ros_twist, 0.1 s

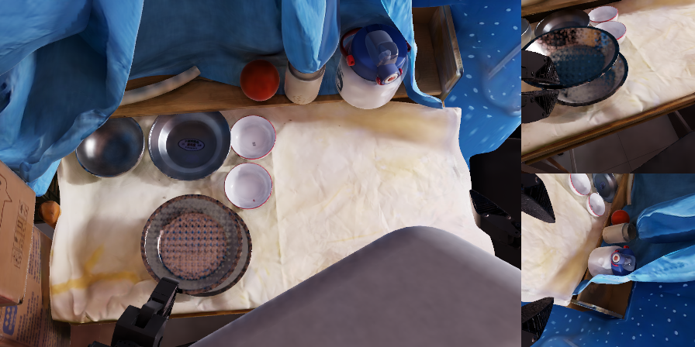R 271 -335 242, 79 22 -57, 26 -97 -1, 92. L 253 143 78, 53 -33 -79, -64 45 -62, 6. Camera 150 26 889, 29 -8 -95, -25 -97 0

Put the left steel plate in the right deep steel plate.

right_twist: {linear: {x: 0.000, y: 0.000, z: 0.000}, angular: {x: 0.00, y: 0.00, z: 0.00}}
right_gripper: {position: 0.092}
left_twist: {linear: {x: -0.009, y: -0.028, z: -0.013}, angular: {x: 0.01, y: 0.08, z: -0.13}}
left_gripper: {position: 0.000}
